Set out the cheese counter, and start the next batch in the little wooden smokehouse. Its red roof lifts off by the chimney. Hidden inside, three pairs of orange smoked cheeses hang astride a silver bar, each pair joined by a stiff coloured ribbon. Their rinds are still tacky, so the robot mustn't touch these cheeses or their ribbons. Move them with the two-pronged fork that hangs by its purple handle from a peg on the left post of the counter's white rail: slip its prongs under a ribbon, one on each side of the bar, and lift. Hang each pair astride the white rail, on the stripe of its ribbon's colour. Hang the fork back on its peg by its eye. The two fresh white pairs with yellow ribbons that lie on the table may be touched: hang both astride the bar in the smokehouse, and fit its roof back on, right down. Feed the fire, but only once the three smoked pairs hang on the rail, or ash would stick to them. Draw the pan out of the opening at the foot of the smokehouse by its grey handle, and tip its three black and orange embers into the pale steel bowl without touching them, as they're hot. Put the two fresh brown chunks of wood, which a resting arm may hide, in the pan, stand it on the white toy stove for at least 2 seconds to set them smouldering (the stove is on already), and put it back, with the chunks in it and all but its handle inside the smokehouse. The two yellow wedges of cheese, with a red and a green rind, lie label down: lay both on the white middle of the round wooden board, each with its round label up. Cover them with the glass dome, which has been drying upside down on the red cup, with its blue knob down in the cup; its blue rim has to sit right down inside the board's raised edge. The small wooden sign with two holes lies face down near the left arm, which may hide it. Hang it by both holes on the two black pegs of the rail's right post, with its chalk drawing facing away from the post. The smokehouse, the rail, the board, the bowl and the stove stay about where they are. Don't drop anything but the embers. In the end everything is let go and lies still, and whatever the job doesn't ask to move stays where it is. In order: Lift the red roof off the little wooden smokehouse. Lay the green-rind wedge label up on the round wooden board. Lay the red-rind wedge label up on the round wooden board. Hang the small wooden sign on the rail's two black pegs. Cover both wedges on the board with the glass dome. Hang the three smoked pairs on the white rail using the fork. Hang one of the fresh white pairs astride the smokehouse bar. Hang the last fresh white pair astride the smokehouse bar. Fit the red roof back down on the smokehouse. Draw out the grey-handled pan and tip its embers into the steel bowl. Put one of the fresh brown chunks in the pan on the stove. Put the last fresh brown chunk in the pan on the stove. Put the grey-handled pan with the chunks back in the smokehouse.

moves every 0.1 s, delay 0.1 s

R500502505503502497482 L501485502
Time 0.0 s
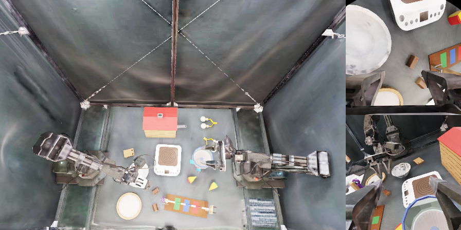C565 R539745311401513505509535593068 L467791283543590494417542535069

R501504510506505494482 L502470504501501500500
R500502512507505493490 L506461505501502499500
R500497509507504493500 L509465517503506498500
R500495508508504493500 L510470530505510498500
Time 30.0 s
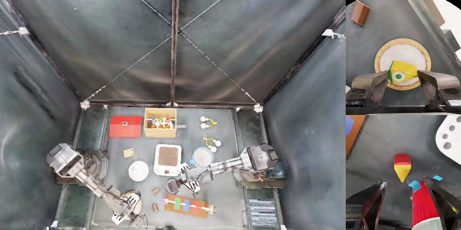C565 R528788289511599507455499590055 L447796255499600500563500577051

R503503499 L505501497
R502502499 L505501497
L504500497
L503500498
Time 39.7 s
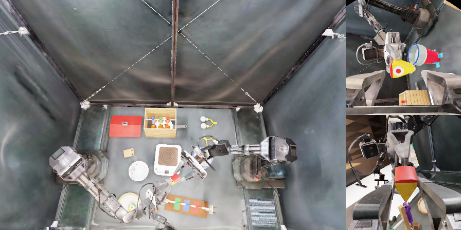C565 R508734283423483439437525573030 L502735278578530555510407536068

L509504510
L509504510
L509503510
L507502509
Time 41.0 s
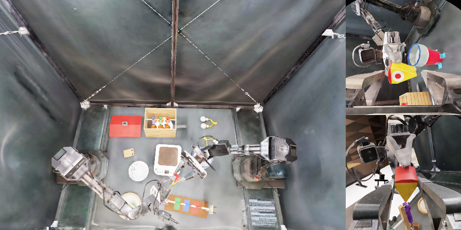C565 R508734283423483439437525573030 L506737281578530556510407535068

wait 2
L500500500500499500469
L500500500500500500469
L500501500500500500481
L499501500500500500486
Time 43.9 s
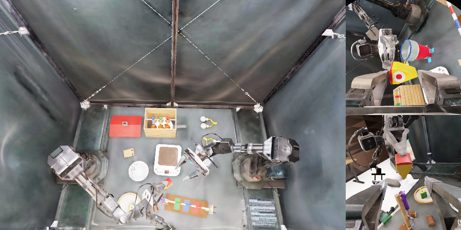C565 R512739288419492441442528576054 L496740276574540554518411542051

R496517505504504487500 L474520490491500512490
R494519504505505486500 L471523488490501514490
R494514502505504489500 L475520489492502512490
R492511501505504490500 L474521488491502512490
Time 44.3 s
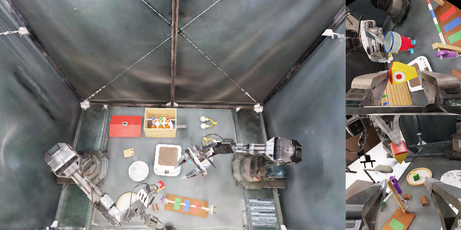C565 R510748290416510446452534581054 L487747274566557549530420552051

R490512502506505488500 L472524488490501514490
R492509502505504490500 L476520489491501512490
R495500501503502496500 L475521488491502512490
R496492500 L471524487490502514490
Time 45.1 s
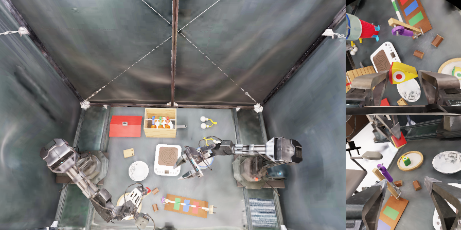C565 R508754291416527452462536585054 L470762268544583534550446568051

R498492500 L475521488491502512490
R499495499 L472524488489501514490
R499497499 L476521491491501512490
R500499499 L476522492490501512490
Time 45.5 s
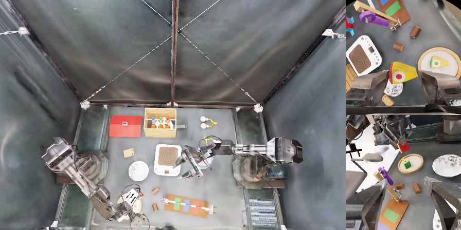C565 R507752291416525452462535585054 L460770264531592523557463573051

L473525491489501514490
L477522491491500512490
L477522491491500512490
L476522491491501512490
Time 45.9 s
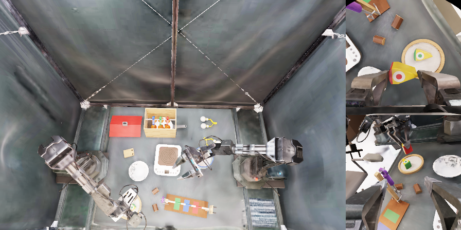C565 R507752290416525452462535585054 L452777262517598512561480576051

L478521492491501512490
L485515494493500508490
L491514496496500505490
L493516497497501504490
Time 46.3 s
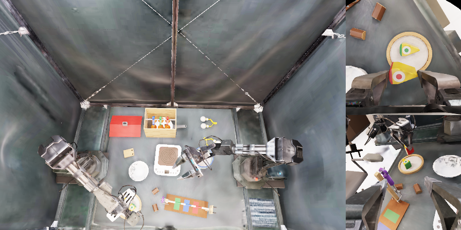C565 R507752290416525452462535585054 L445783260506600504562493578051

L495516498498501503490
L496516499498501503490
L496515499499501503490
L496514499499501503490
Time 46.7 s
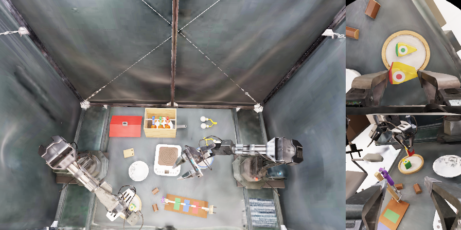C565 R507752290416525452462535585054 L444787259504600501562497578051

L496514499500501503490
L497514499499501503490
L497513499499501503490
L498510499
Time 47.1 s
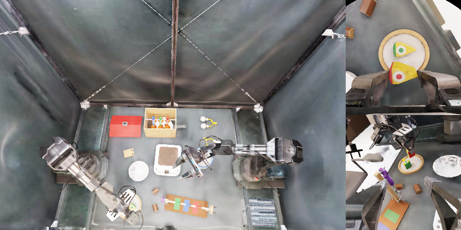C565 R507752290416525452462535585054 L443789259503600500563499578051

L498507499
L499506500
L498506500
L498506500
L499506500
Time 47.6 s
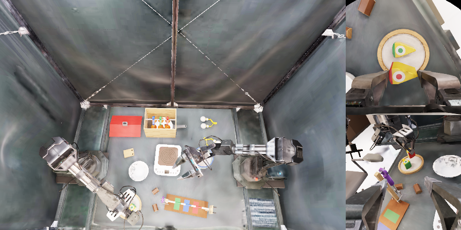C565 R507752290416525452462535585054 L443790258502600499563499578051

L499504500
L499502500
hold
hold
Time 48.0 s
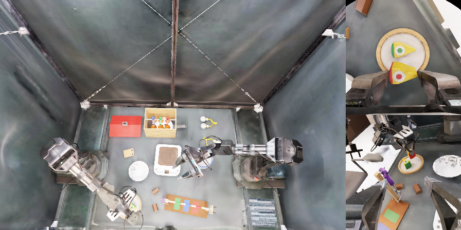C565 R507752290416525452462535585054 L442791258501600499563500577051

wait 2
L500508500
L499515501
L499517501
L499512501
L500509500
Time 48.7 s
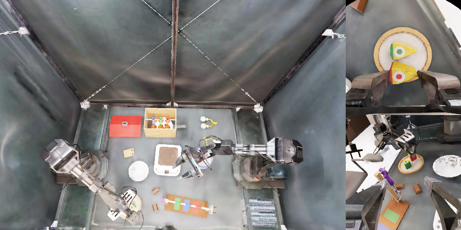C565 R507752290416525452462535585054 L442795259501600499563500577051

L500509500
L500509501
L500508501
L500508500
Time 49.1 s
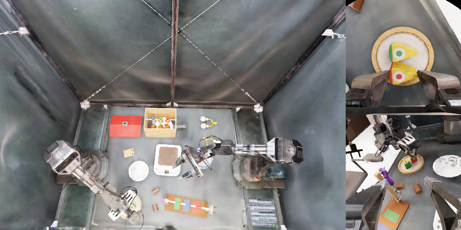C565 R507752290416525452462535585054 L442799259501600499563500578051

L500508499
L501507499
L500505500
hold
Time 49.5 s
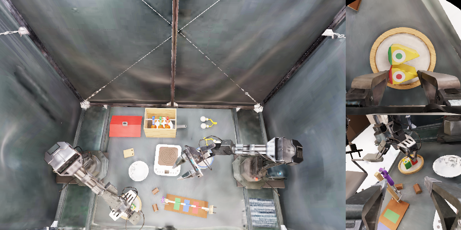C565 R507752290416525452462535585054 L442801258501600499563500578051

hold
hold
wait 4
L500500500500500500519
L500500500500500500519
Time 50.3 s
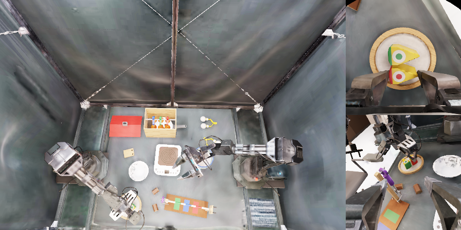C565 R507752290416525452462535585054 L442802258501600499563500578051

L500500500500500500514
hold
hold
hold
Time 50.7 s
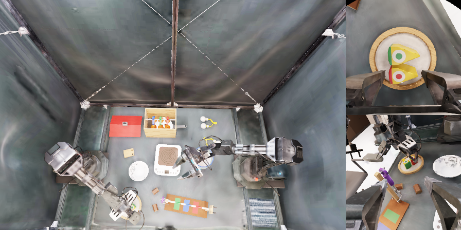C565 R507752290416525452462535585054 L442802259501600499563500578068

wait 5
L499481504500498500500
L499462507500497499500
L499462518500491497500
L499472528499485495500
L498485529499485496500
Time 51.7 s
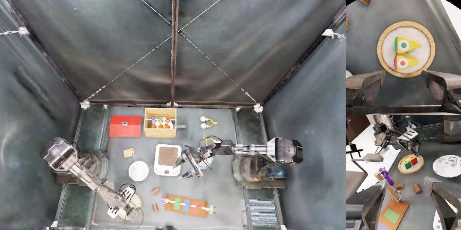C565 R507752290416525452462535585054 L441794262500600501560500580068

L494492532500485496500
L490495535500485497500
L490496535500485497500
L489498536500485497500
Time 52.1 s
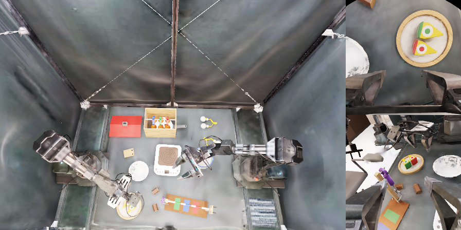C565 R507752290416525452462535585054 L438791275504600501542498591068

L487500537500485496500
L485501538500485496500
L490501525500490498500
L490501524500490498500
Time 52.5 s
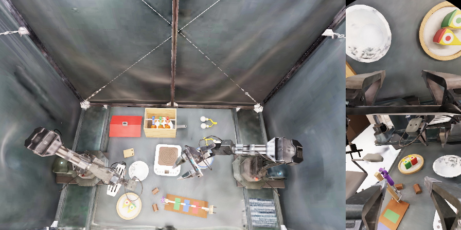C565 R507752290416525452462535585054 L434790288507600502525497597068

L487503529500488498500
L484503536499485498500
L489502526500490499500
L488502526500490499500
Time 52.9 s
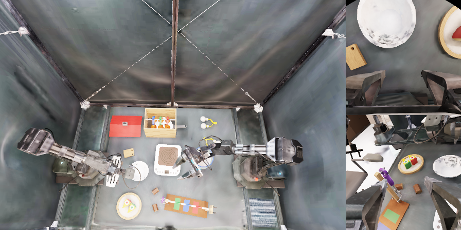C565 R507752290416525452462535585054 L430791297509600502513497599068

L486501530500489499500
L483501538499485499500
L488501526499489500500
L489499525499489500500
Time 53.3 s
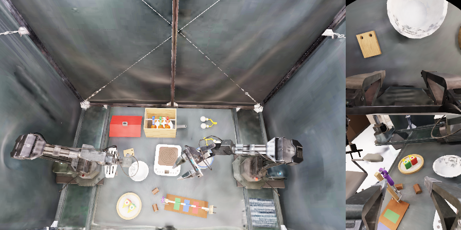C565 R507752290416525452462535585054 L425791310510599503496497600068

L490498525499491500500
L490497528499488500500
L490498523499489500500
L494499514499494501500
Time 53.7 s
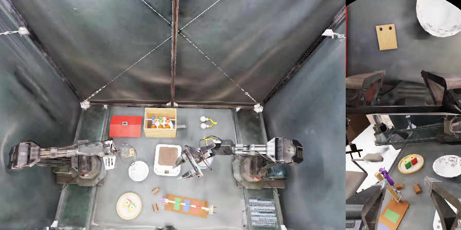C565 R507752290416525452462535585054 L422790319511599503484498599068

L499503511499496501500
L502505509499497501500
L504506510500497500500
L504505508500497500500
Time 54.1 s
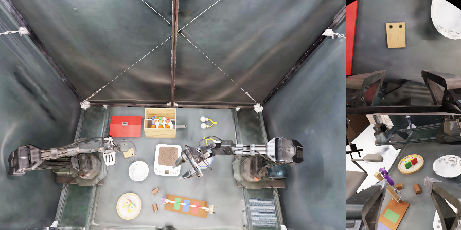C565 R507752290416525452462535585054 L421791323510599503478499598068

L504505508
L504505508499498500500
L504505508499498500500
L504504507
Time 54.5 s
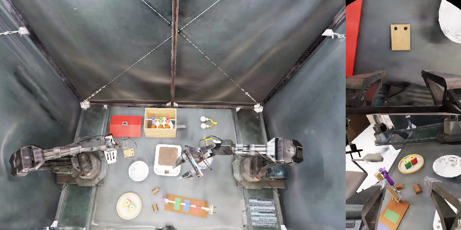C565 R507752290416525452462535585054 L422792326510599503475499597068

L504502504
L504500502
L503499501
L503499501
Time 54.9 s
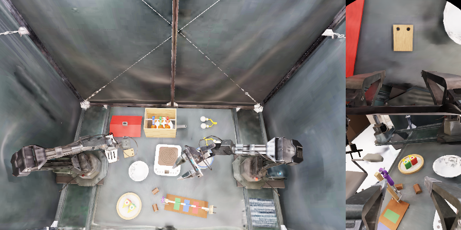C565 R507752290416525452462535585054 L422793327510599503474500597068

L503499501
L503499502
L503499501
L502499501
hold
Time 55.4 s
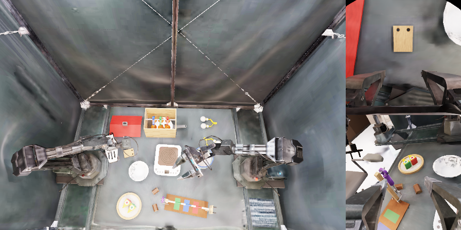C565 R507752290416525452462535585054 L422793327510599503474500597068

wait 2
L510509503
L518517505
L516515504
L515513503
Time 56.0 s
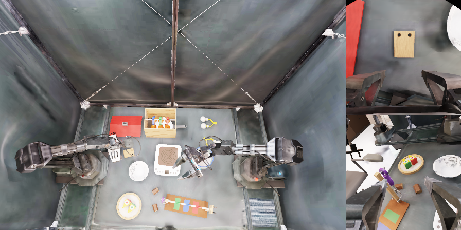C565 R507752290416525452462535585054 L425796328510599503474500596068

L514513502
L514513502
L512511501
L509510500
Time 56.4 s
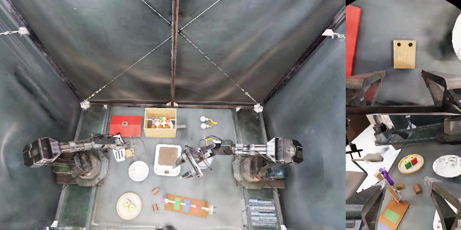C565 R507752290416525452462535585054 L430801330510599503473500596068

L505509499
L503509499
L502508499
L500509498
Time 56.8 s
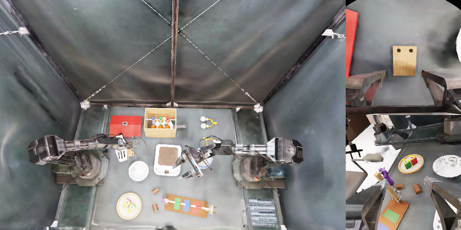C565 R507752290416525452462535585054 L433804331511599503473500596068

L499509497
L499507497
L497505496
L496503495
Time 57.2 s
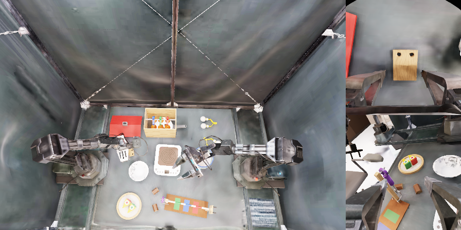C565 R507752290416525452462535585054 L434806331511599503473500596068

L495503496
L495503496
L496502497
L498501497
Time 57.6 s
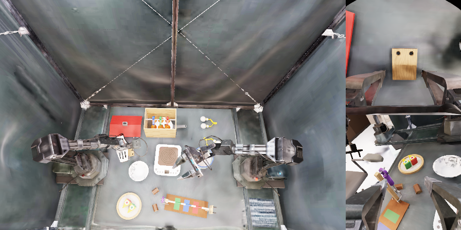C565 R507752290416525452462535585054 L433807330511599503474500596068

hold
hold
hold
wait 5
L500500500500499500463
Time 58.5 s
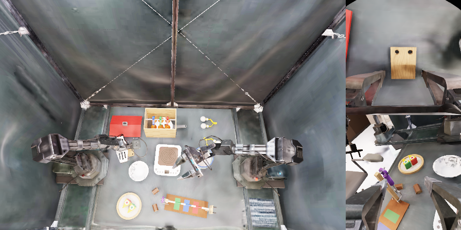C565 R507752290416525452462535585054 L433807330510599503474500597068

L500500500500499500463
L500500500500500500475
L500500500500500500487
L500500501500500500487
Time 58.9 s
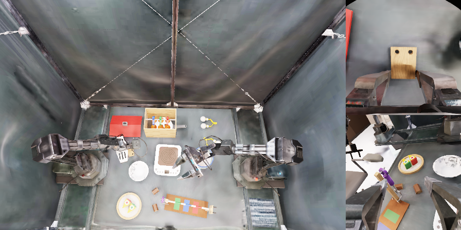C565 R507752290416525452462535585054 L433807330510599503473500596045

L500500500500500500487
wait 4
R504495499503500496515 L501485500
R508489499505501492515 L503470499500500499490
R510483499508501491508 L506460499
R510482497509500491500 L516462494501499494490
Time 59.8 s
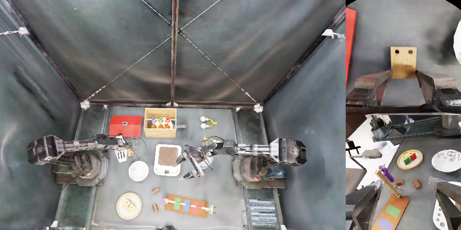C565 R509751291418533454466537587068 L432802329509600503474500596045

R510482496510500491500 L525465489501498490490
R509482497510500492500 L530468486500498488490
R509482497511500492500 L533471484500499487490
R509482497511500491500 L535473483500498486490
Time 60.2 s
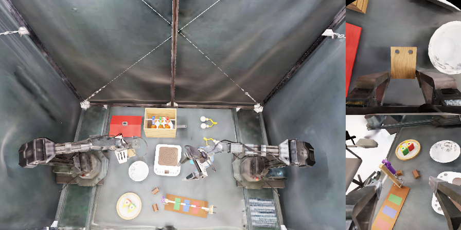C565 R513745290422547458472534590068 L439791325519598503472502596045

R509482497510500492500 L536474482501499485490
R509481497510499492500 L538474482501499485490
R510481498510499491500 L539474483501499485490
R509482498510500491500 L539475483501500486490
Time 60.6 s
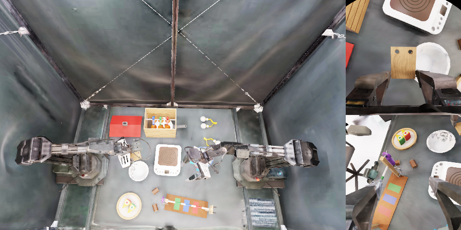C565 R517740289429561464477529593068 L449783318534594504470507595045

R509482497509500492500 L539475483502500486490
R508482496509499492500 L540476482502500487490
R508482497509500491500 L540477482502500487490
R501491496507500493500 L540478482502500487490
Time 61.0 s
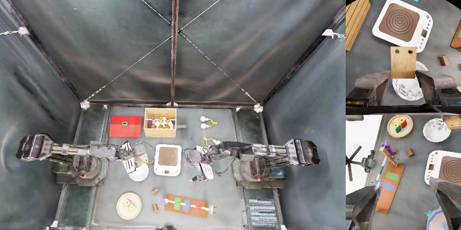C565 R521734288438573470481523596068 L460777311548588506470510595045

R494502495505500496500 L541478482502500487490
R489508494503500497500 L541477482502501487490
R491505495 L541477481502501487490
R493501496 L541477481503501487490
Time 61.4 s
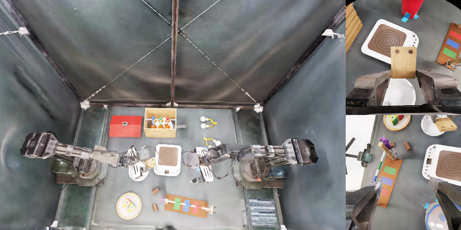C565 R521734287443578474483519597068 L471771306558581507470513595045

R495500498 L540477480503501487490
R495499498 L540476480503502487490
R495500498 L540476480503502487490
R495500498 L540476481503502486490
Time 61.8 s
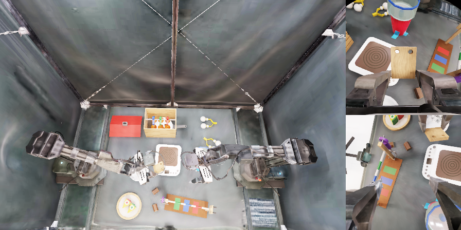C565 R521735287443578475483519597068 L484765298569571509471515595045

R496499498 L540475480504502486490
R497499499 L540474480504502486490
R499499499 L536475481504502487490
R499500500 L526480486503502490490
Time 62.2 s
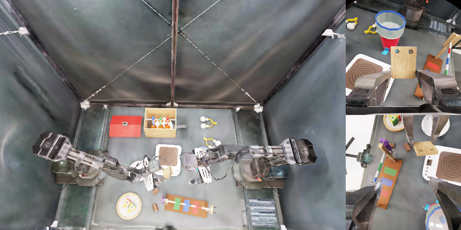C565 R520735287443578475482518597068 L496759292579560511474517595045

L522482489503502491490
L521483490503501491490
L521483490503501492490
L518484490502501493490
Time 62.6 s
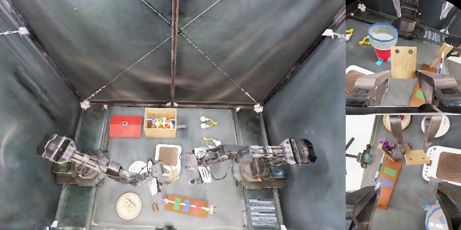C565 R519735287443578475483518597068 L503755288584553512476517596045

L515486493502501494490
L513486494501501495490
L512487495501501495490
L512487495501500495490
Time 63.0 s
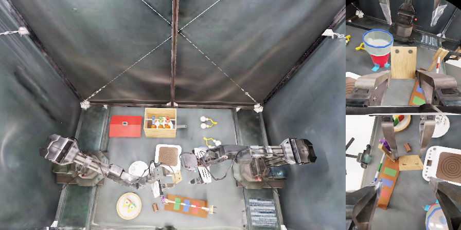C565 R519735286443578475482518597068 L507753286587549512478516596045

L511487494501500495490
L511487494501500495490
L508489497501500496490
L506490499501500497490
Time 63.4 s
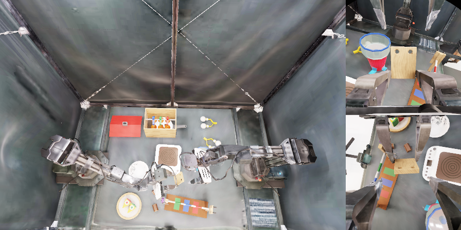C565 R519735286443578475482518597068 L509752284588546512478517596045

L505490499
L505491499
L504490499
L504490499
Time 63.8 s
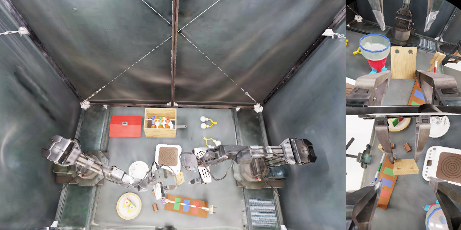C565 R519735286443578475483518597068 L509752284588545512479516596045

L503493499
L502496500
hold
hold
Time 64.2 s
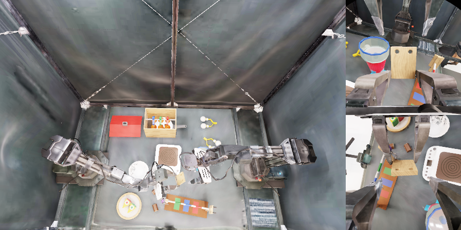C565 R519735286443578475483518597068 L510750284589544512479517596045

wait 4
R496507498501499500500
R493512495
R492517494
R494518494501498500500
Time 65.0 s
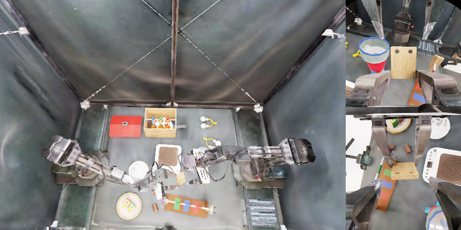C565 R517736286442578475482518597068 L510750284589544512479517596045

R497516497
R499514498
R499514498
R498514497
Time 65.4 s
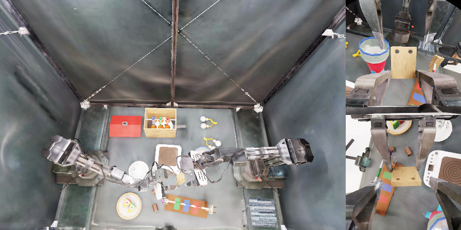C565 R515739285441577475481517597068 L510750284589544512479517596045

R498514497
R499514497
R500512497
R501510498
